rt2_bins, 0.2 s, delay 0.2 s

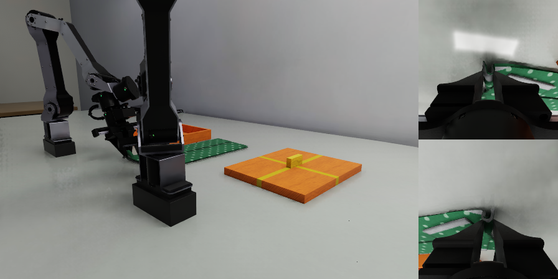R 105 -88 24, 14 43 -89, -96 29 -1, 12. L 114 44 23, 5 -44 -90, 99 14 -1, 12. Camera -298 -708 260, 70 68 -23, 70 -72 0

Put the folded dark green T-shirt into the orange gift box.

0 154 128 164 120 120 129 255 154 126 163 136 119 124 255
